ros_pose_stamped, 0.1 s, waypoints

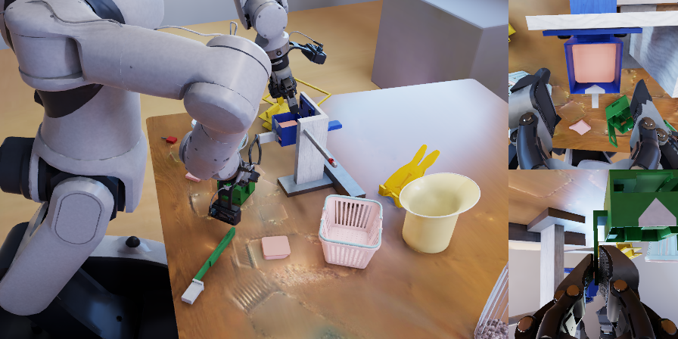R 306 -4 85, 36 60 -71, -86 51 0, 4. L 410 151 206, 28 10 -96, 30 -95 -1, 74. Camera 282 -989 822, 3 81 -59, 100 -3 0
right_pose: {position: {x: 0.3062, y: -0.0036, z: 0.0849}, orientation: {x: -0.459, y: 0.804, z: 0.188, w: 0.329}}
right_gripper: {position: 0.0042}
left_pose: {position: {x: 0.4097, y: 0.1508, z: 0.2060}, orientation: {x: -0.977, y: -0.151, z: -0.145, w: 0.029}}
left_gripper: {position: 0.0738}

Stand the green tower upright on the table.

right_pose: {position: {x: 0.3032, y: 0.0002, z: 0.0860}, orientation: {x: -0.456, y: 0.805, z: 0.194, w: 0.327}}
right_gripper: {position: 0.0000}
left_pose: {position: {x: 0.4100, y: 0.1509, z: 0.2061}, orientation: {x: -0.977, y: -0.151, z: -0.147, w: 0.030}}
left_gripper: {position: 0.0745}
